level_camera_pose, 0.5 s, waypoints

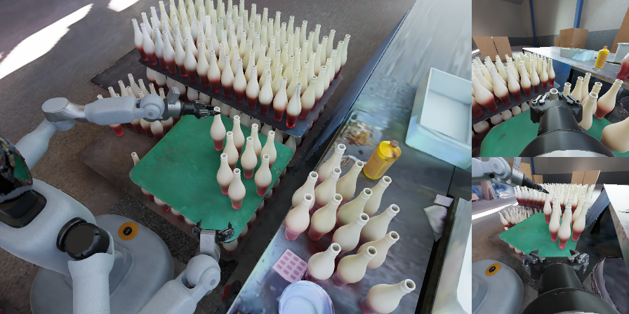R -81 1072 487, 4 59 80, 100 1 -6, 102. L -85 980 973, 84 43 34, 38 0 -93, 27. Camera 1271, 0 81 59, 100 0 0
R480768372504559580600501494102 L479745493584543534538500407027

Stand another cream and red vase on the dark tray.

L435742514574542552557500418000
